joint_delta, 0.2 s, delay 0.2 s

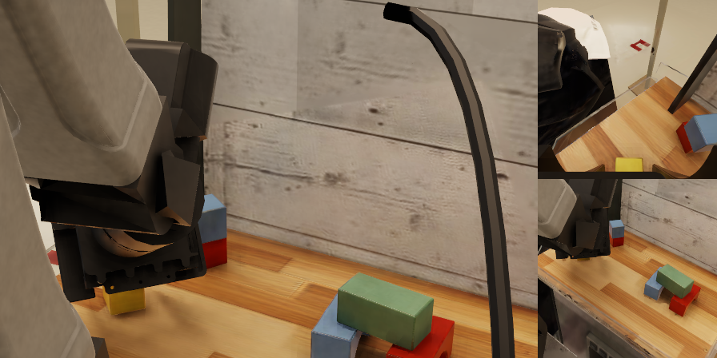R joints 16 76 17 21 -28 -20, 264 143 20, 55 64 -54, 76 -65 0, 51. Camera -205 -241 390, 80 43 -42, 48 -88 0

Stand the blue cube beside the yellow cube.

R501459502480501499499
